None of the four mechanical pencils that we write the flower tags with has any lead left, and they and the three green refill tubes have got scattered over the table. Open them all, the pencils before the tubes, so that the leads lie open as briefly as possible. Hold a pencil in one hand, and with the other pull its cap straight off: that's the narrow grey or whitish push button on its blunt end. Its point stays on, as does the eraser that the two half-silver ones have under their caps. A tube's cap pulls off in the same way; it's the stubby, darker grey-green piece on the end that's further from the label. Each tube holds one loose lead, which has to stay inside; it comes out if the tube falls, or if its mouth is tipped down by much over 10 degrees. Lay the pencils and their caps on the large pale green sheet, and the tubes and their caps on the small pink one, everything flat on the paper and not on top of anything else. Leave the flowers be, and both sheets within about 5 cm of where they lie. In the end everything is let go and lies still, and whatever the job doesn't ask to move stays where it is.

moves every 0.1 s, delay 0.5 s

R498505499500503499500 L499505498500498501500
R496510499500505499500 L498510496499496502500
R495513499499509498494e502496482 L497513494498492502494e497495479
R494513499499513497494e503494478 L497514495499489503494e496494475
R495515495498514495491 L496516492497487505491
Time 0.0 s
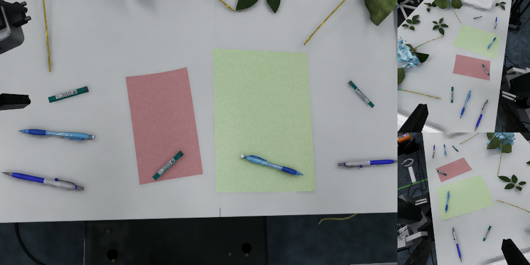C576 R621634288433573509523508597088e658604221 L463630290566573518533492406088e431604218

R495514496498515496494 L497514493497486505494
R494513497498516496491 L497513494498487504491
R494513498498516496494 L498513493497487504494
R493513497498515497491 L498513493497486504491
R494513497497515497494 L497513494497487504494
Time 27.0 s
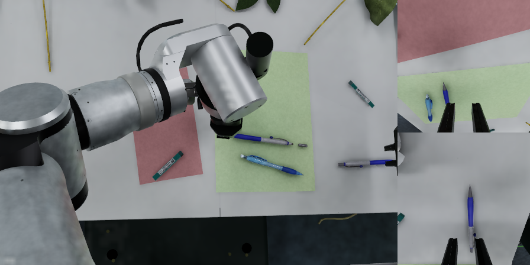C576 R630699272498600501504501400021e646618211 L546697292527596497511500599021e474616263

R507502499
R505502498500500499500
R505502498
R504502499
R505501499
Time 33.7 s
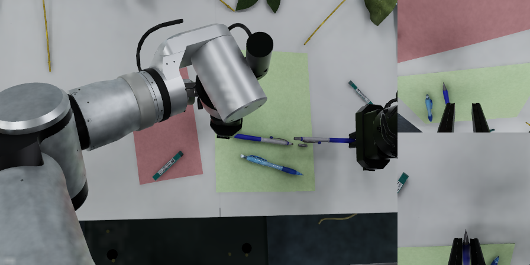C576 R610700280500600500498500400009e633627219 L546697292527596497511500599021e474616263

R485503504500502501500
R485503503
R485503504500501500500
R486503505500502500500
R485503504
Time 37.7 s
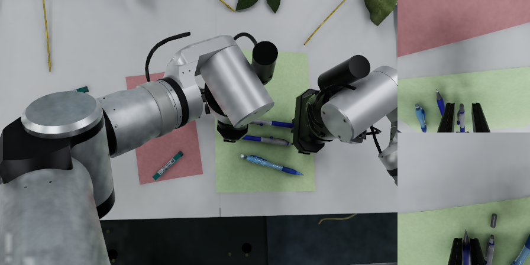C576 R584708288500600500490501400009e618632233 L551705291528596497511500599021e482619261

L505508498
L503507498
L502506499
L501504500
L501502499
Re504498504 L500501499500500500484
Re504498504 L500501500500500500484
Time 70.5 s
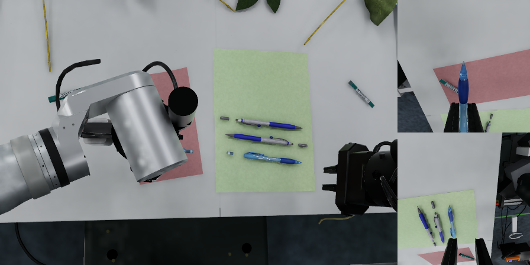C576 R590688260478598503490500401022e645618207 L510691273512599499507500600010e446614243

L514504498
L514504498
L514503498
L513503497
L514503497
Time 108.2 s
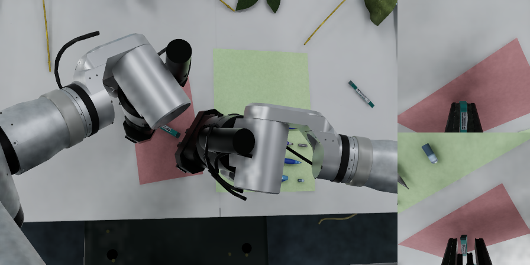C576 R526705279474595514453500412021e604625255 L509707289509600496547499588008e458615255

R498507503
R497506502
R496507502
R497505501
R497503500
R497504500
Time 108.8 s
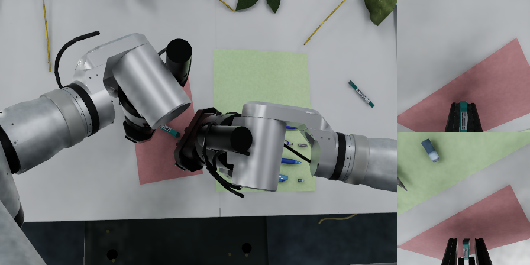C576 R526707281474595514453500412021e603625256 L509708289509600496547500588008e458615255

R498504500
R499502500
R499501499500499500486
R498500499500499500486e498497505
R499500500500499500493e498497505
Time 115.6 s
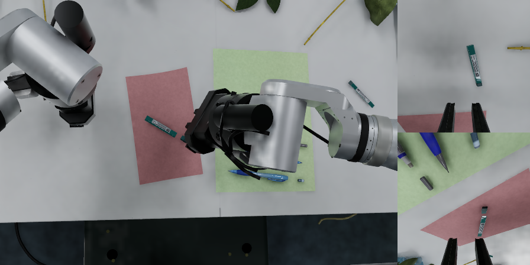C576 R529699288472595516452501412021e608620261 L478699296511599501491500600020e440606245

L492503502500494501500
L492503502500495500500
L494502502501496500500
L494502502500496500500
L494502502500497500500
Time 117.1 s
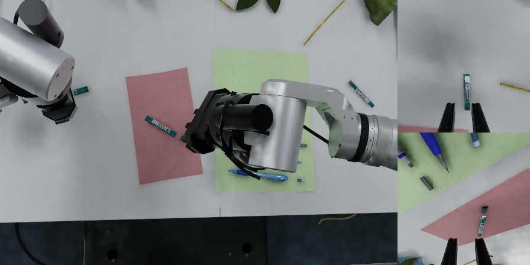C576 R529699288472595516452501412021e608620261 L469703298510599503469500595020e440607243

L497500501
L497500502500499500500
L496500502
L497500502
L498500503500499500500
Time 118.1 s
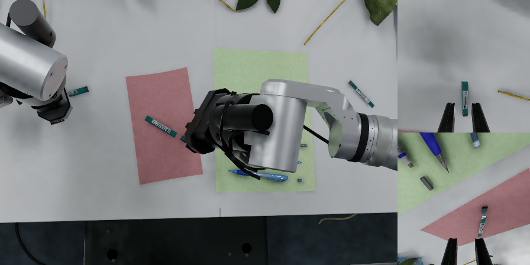C576 R529699288472595516452501412021e608620261 L466704298510599503467500594020e440608242

L500499502
hold
hold
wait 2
L499503500
L499507500
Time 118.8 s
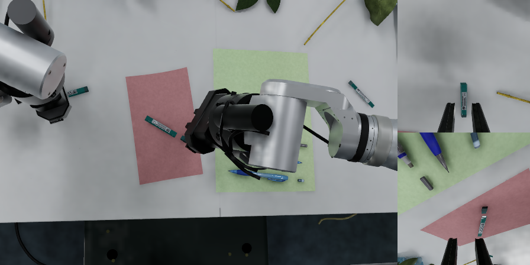C576 R529699288472595516452501412022e608620261 L466704298510599503466500594020e440608243

L499508499
L500509499
L500510499
L500510499
L500508499
L500507499
L500505499
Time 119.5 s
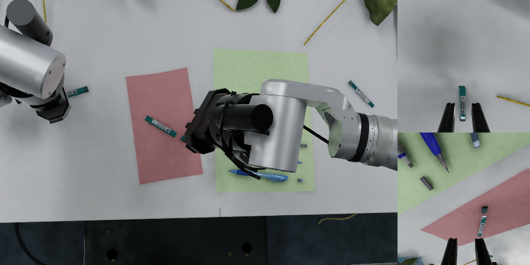C576 R529699288472595516452501412022e608620261 L465706298510599504466500594021e442609243

L500503499
L500502499500499500479
L500501499500500500479
L499501499500500500491
L499501499
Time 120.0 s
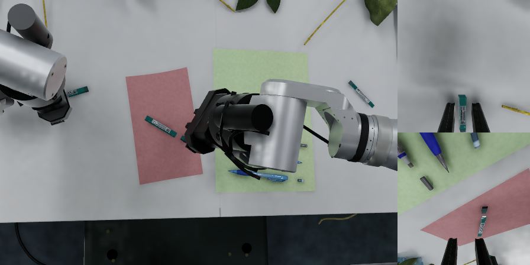C576 R529699288472595516452501412022e608620261 L465710298510599504466500594021e444611244

L499501498
L499501498
L499501498
L501493498
L504484498
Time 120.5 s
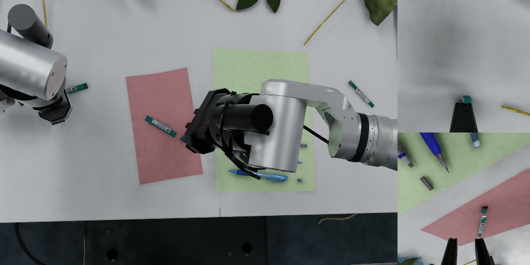C576 R529699288472595516452501412022e608620261 L466710299510599504466500594000e444611244

L513480501501503500500
L520481503501504500500
L514489502
L505495503
L500498502
L501499502
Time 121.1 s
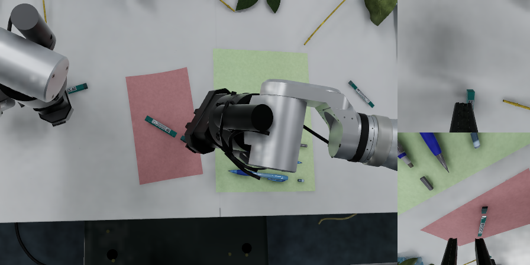C576 R529699288472595516452501412022e608620261 L467707298510599503466500594000e442610243

L501499502
L501499502
L501499502
hold
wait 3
R501503500 L498500501500500500514
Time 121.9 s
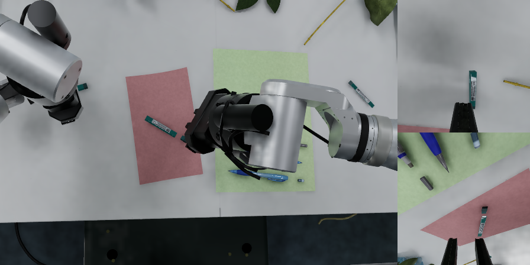C576 R529699288472595516452501412022e608620261 L471703298510599503469500595000e441609243

R500505500 L496500502500500500511
R501506500 L495500502500499500508
R500504499 L495500502
R501504499 L496500502500499500511
R500504499 L496500502500499500511
R500505499 L496499502501499500506
R500504499 L497499502
R500503499 L496500501
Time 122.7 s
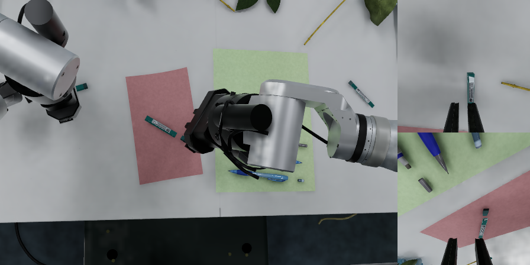C576 R529701288472595516452501412022e608621260 L470704298510599503469500595011e441609244

R501503500 L496501500500499500500
R501503500 L497501500
R501502499 L497500500
L497500500
L496500500
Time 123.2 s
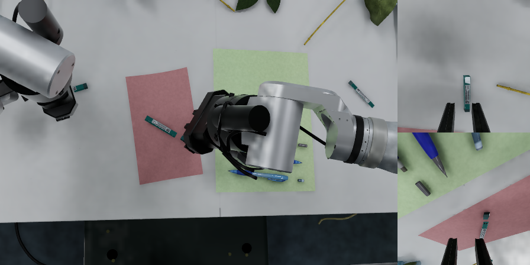C576 R529702288472595516452501412022e607621260 L468703299509599504467499595021e441609244

L496501500500499499500
L496501501
L496501500
L497500500
L497500501
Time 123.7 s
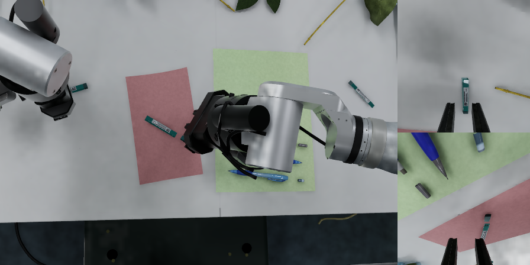C576 R529703288472595516452501412022e607621260 L467704299509599504467499594021e441608244

L497500500
hold
hold
hold
hold
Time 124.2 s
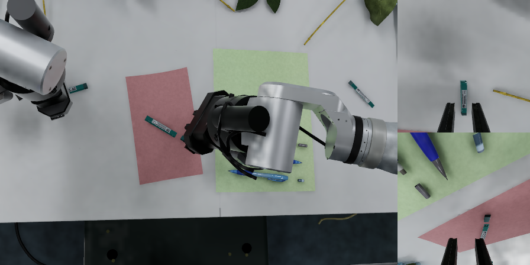C576 R529703288472595516452501412022e607621260 L466704300510599504466500594021e441608244

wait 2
L500501500
L500502500
L500503500
L500504500
L500504499
L500504499
L500504499
L500504499
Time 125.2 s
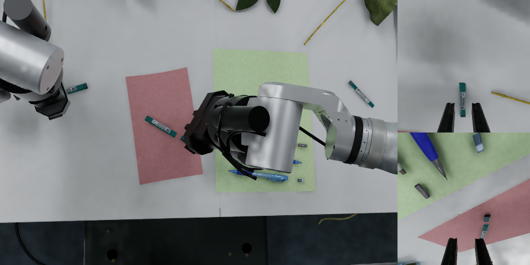C576 R529703288472595516452501412022e607621260 L465704300510599504466499594021e441608243

L500503499
L500503499
L500504499
L501504499
L501504499
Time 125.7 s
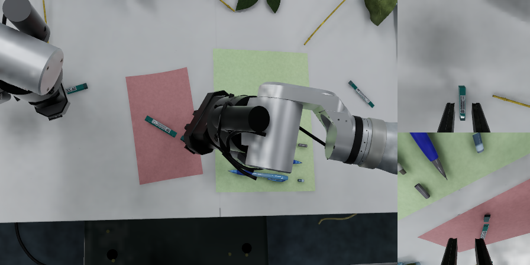C576 R529703288472595516452501412022e607621260 L465706300510599504466499594021e442609243

L500504500
L500504500
L501503500
L501503501
L501503501
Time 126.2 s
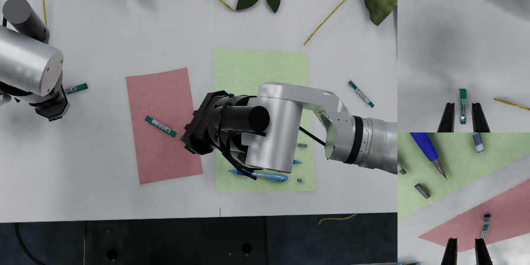C576 R529703288472595516452501412022e607621260 L465707300510599504466500594021e442610244

L501503501
L501503500
L500503500
L500503500
L501503500
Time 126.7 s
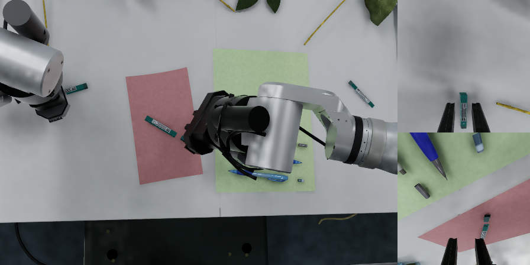C576 R529703288472595516452501412022e607621260 L465709299510599504466500594021e443610244

L501502501
L501502501
L501502501
L501502500
L501502501
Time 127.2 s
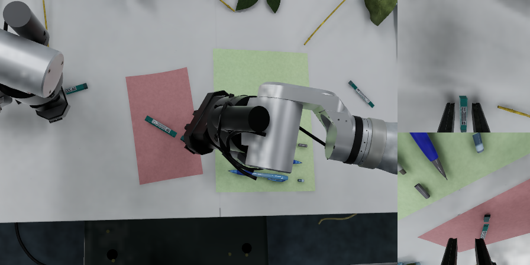C576 R529703288472595516452501412022e607621260 L465710299510599504465500594021e444611244

L501502501
L501502501
L500502500
L501502500
L501502500
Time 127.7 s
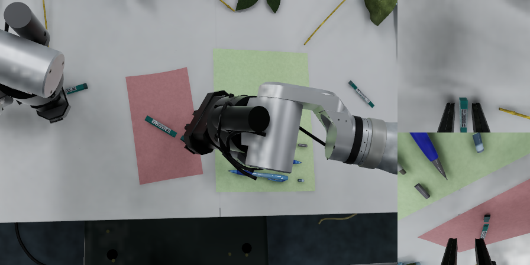C576 R529703288472595516452501412022e607621260 L465711299510599504465500594021e444611244

L501503500
L500500500
hold
L500499500
hold
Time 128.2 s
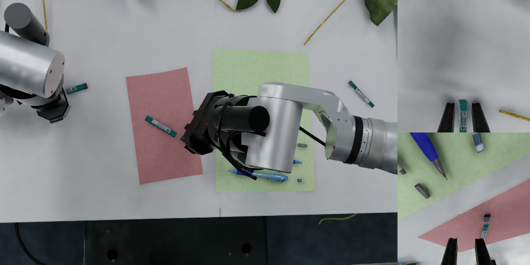C576 R529703288472595516452501412022e607621260 L465711300510599504466500594021e445612244

hold
hold
hold
L500501498
L500501498499499501500
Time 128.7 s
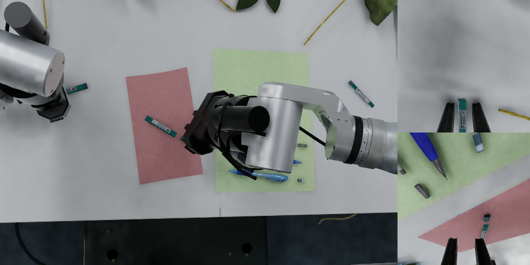C576 R529703288472595516452501412022e607621260 L465711300510599504466499594022e445612244

L500501498499499501478
L501500500500500500478
L501500501500500500490
L501500501500500500492
L501500501500500500492
L501500500500500500492
L503492500
L505483500
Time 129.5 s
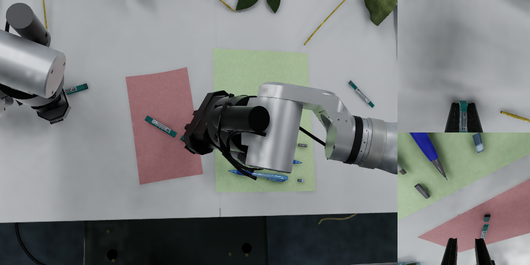C576 R529703288472595516452501412022e607621260 L465711299509599503465500594008e445612244

L511481500501503500492
L517483499501504500492
L513491499
L504497499
hold
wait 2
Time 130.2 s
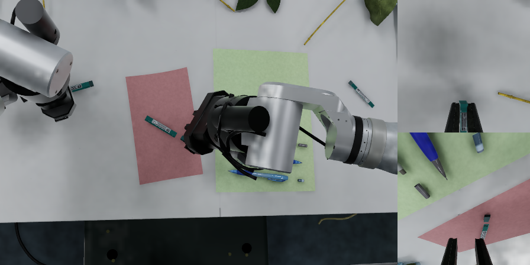C576 R529703288472595516452501412022e607621260 L468705299509599504467500594008e443610244

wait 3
L505500500500502500492
L511500500500504500492
L516500500500507500492
L516500500500509499492
L516500500500510499492
L516500500500510500492
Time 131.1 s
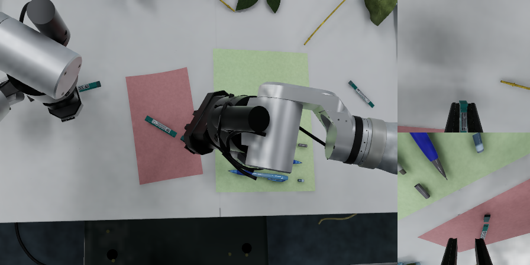C576 R529703288472595516452501412022e607621260 L471704299510599504469500595009e442609244

L516500500500511500492
L516499500500511499492
L516499500500511499492
L517500500500511500492
L517500500500511500492
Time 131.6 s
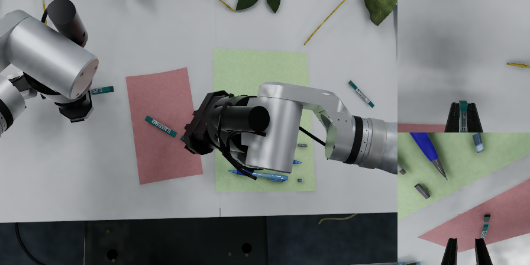C576 R529703288472595516452501412022e607621260 L477704299510599502482500598009e444610246

L516500500500511500492
L515500500500510500492
L515500500500510500492
L515500501500511500492
L515500501500511500492
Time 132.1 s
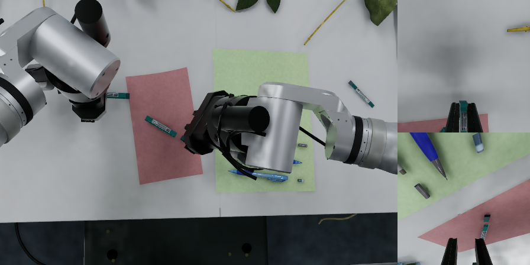C576 R529703288472595516452501412022e607621260 L484704299510599500502500600009e447611249

L515500500500511499492
L515500500500511499492
L515500500500510500492e511505503
L515500500500510500492e511506503
L511500500500506499492
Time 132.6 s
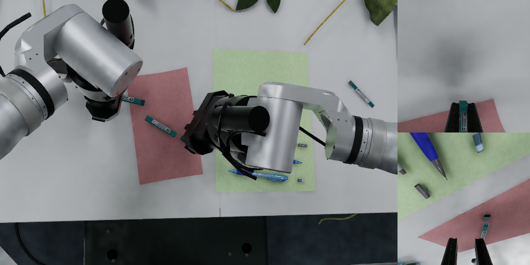C576 R529703288472595516452501412022e607621260 L492704299510600498521500598009e451612252

L508500501500505500492
L509500500500506500492
L510499500500505500492
L509500500500503500492
L509500501500503500492
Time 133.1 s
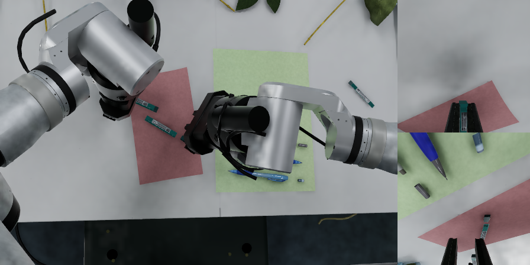C576 R529703288472595516452501412022e607621260 L498704298509599496539500592009e456613255

L509501500
Re500497504 L507501500
R498501501e498497505 L506502500
R497501503 L505502501
R496501503 L506502501
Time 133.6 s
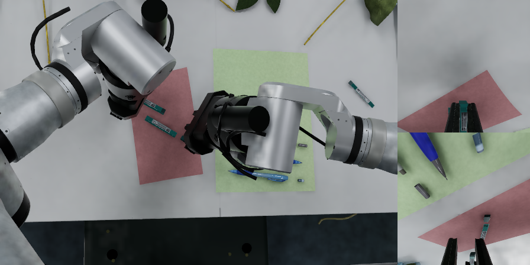C576 R529703288472595516452501412022e607621260 L502704298509599495546500589009e458614256

R495501502 L505502500
R496501502 L505502500
R496500501 L504501500
R497500501 L504501501
R497500501 L503501501
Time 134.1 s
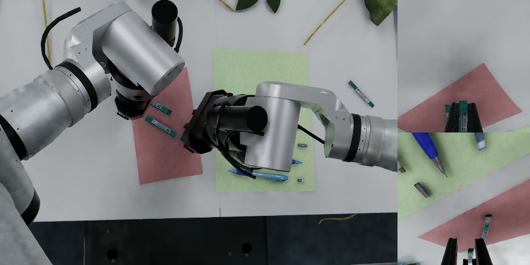C576 R528703288472595516452501412022e606620261 L505705298509599495547500588009e460615257

R497501502 L503502501
R496500502 L503502501
R497500501 L503502500
R497500501 L503502500
R497500502 L503502500
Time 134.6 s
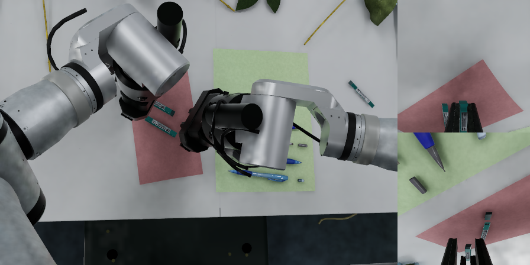C576 R527704289472595516452501412022e605620261 L507706298509599495547500588009e462615257

R497500502 L503502500
R497500502 L503502501
R496500502 L503502501
R496500502 L503502501
R497500502 L503501501
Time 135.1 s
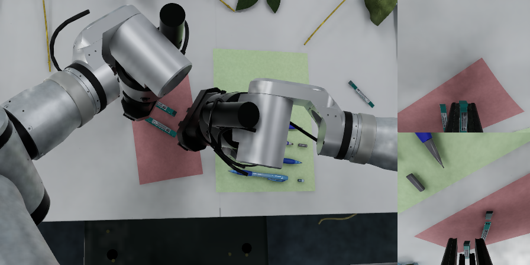C576 R526704290472595516452501412022e603620261 L508706298509599495547500588009e463616257

R498499501 L502501501
R498499501
R498499501
hold
hold
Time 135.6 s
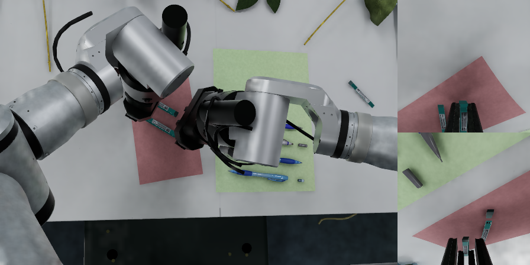C576 R525705290472595516452501412022e602620261 L509707298509599495547500588009e464616257

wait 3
R499503501500499500500
R499506502
R499507502
R499507501
R498508501
R498509501
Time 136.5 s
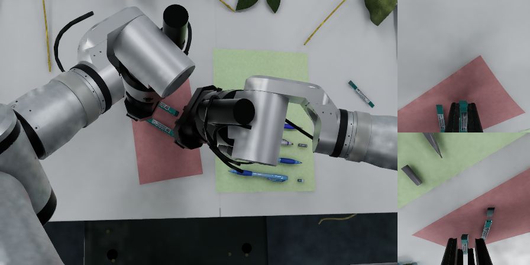C576 R524704291472595516453501412022e601620262 L509708298509599495547500588009e464616258

R499506500
R499505500
R499505500
R499504499
R500503499
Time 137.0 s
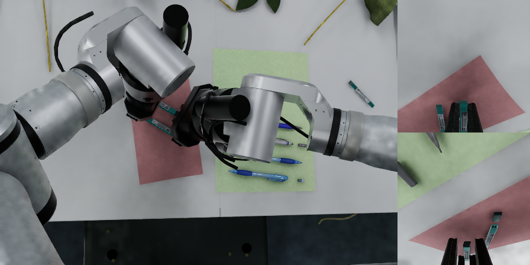C576 R523708292472595516453501412022e599621261 L509708298509599495547500588009e464616258

R500502499500499500486
R501501499500499500486e500497504
R501501499500499500492e500497504
hold
hold
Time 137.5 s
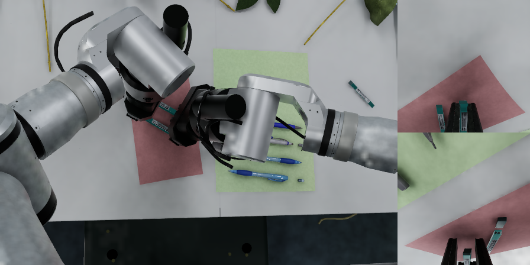C576 R523710292472595516453501412022e597621261 L509708298509599495547500588009e464616258

hold
R502500499
R503500499
R505500498
R506501497
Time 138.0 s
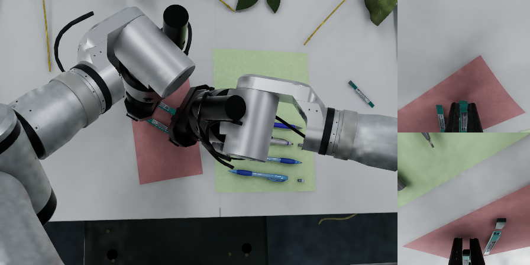C576 R523710292471594516454500411009e597620261 L509708298509599495547500588009e464616258

R506501496 L498500500
R507502496 L497500500
R507502496 L496501501
R507502495 L495501501
R507503495 L494501501
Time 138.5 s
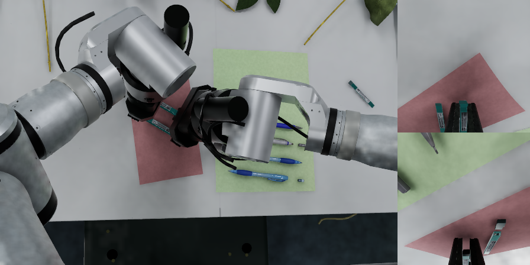C576 R523710292471594516454501411009e598620261 L510708298510599495547500588009e465616258

R507503495 L494501501
R504501497 L498501500
L500502499
L501502499
R500501500 L501503499
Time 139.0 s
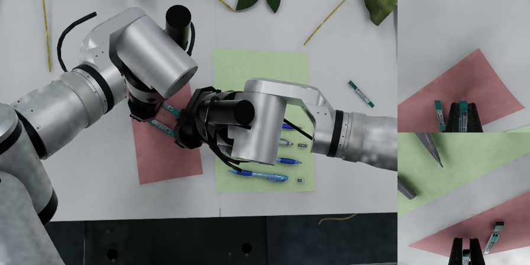C576 R525710291471594516454501411009e600621261 L510707298510599495547500588009e465616258

L501503499
L501503499
Re499496505 L501503499
Re498496505 L500503499
L501503498
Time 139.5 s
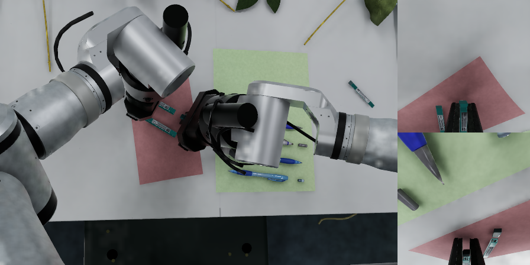C576 R527710290471594516454501411009e602621261 L509708299509600495547500588009e465616258

R501501500 L501504498
L501504498
L500504498
L500503499
L500502499
